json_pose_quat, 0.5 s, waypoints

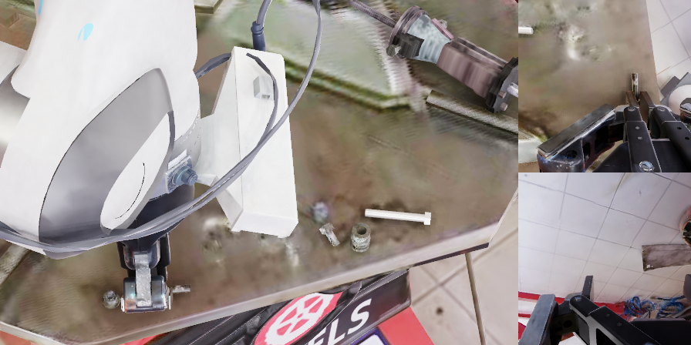R 351 -437 -99, 49 1 -87, 0 100 1, 88. L 375 369 15, 1 0 -100, -81 -59 -1, 10. Camera 13 55 810, 50 31 -81, 53 -85 1
{"right": {"position": [0.351, -0.437, -0.099], "rotation": [0.254, -0.002, 0.967, 0.004], "gripper": 0.088}, "left": {"position": [0.375, 0.369, 0.015], "rotation": [0.001, -0.891, 0.454, -0.003], "gripper": 0.010}}

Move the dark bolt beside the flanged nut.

{"left": {"position": [0.372, 0.384, 0.045], "rotation": [-0.002, -0.827, 0.562, -0.001], "gripper": 0.000}}
